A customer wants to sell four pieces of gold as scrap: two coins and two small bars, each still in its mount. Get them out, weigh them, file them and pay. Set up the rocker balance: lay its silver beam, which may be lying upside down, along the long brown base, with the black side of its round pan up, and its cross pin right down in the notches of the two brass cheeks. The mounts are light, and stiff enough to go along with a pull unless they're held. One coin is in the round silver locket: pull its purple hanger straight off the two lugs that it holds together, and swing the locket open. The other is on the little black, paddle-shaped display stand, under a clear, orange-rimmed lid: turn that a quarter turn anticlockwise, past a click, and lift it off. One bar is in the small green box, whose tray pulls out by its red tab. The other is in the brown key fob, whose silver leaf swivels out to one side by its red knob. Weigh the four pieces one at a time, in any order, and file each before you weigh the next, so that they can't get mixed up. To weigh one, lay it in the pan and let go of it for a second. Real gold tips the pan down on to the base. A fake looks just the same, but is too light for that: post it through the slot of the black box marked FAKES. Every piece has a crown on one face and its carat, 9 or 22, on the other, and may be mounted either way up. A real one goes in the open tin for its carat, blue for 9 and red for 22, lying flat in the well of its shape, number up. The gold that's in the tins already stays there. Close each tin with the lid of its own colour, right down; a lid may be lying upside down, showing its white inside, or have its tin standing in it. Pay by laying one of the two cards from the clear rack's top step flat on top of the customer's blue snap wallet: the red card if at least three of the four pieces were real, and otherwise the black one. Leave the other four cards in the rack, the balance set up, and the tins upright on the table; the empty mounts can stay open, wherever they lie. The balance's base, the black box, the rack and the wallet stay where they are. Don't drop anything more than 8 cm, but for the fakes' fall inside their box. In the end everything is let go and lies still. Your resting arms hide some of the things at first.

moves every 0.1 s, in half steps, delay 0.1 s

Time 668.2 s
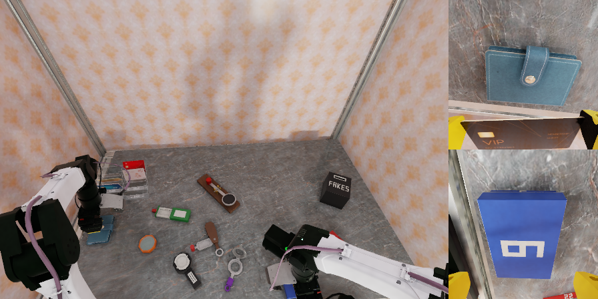C547 R556688290521598499490504599078 L388685338481598493522498403084

L492496490502516510500
L494498490504512508500
L496496490504508506500
L496490494504508506500
L496486496504506506500
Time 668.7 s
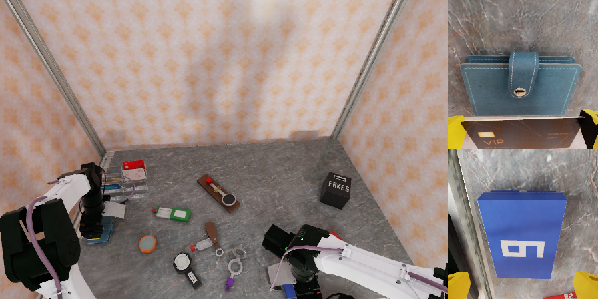C547 R556688290521598499490504599078 L387690337478597493517497402084

L496488496504506504500
L498492494502506504500
L500494494502506502500
L500490494
L500486494
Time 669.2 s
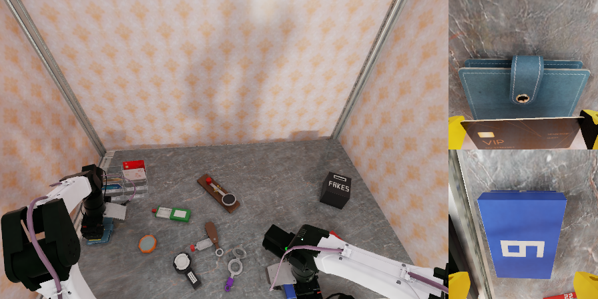C547 R556688290521598499490504599078 L387692337477597495517499401084

L500484492
L500482490
L500484490
L500482490
L500482490
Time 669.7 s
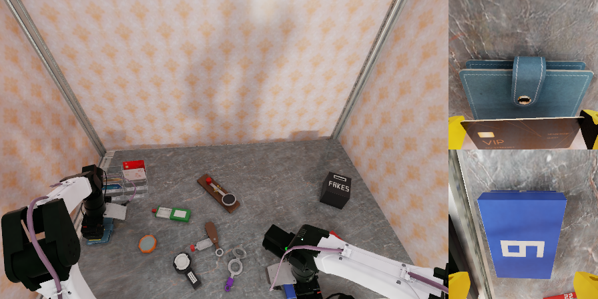C547 R556688290521598499490504599078 L387692338476597496516499401084

L500484492
L500488492
L500496490
L502502490
L502502492
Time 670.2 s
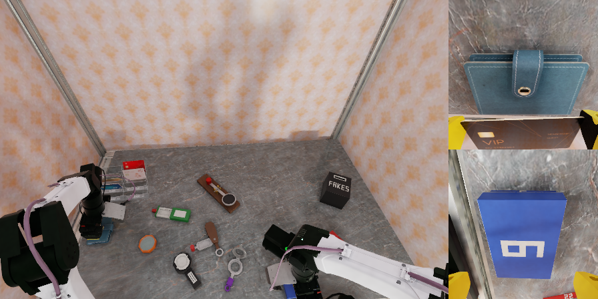C547 R556688290521598499490504599078 L387690337476597497514500401084

L500502494
hold
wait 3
L506506502
L512512505500502500500
L516518507
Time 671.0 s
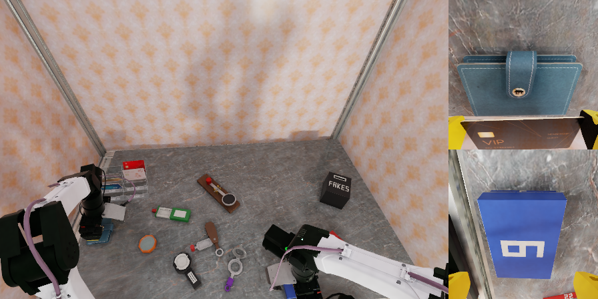C547 R556688290521598499490504599078 L387690336476597495514499401084

L518520511502504500500
L513516515
L507518518
L503520520506500502500
L501524520506500502500
